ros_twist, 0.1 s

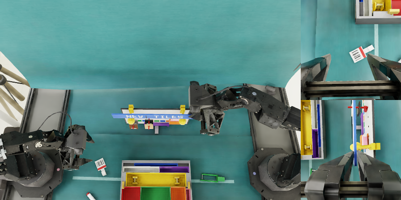R 148 -119 285, 7 54 -84, 100 -3 6, 3. L 58 238 141, 2 -58 -82, -100 -1 -1, 61. Camera -147 -4 1031, 42 3 -91, 2 -100 -2

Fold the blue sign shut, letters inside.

right_twist: {linear: {x: -0.134, y: 0.036, z: -0.036}, angular: {x: 0.05, y: 0.03, z: 0.01}}
right_gripper: {position: 0.000}
left_twist: {linear: {x: 0.000, y: 0.000, z: 0.000}, angular: {x: 0.00, y: 0.00, z: 0.00}}
left_gripper: {position: 0.061}
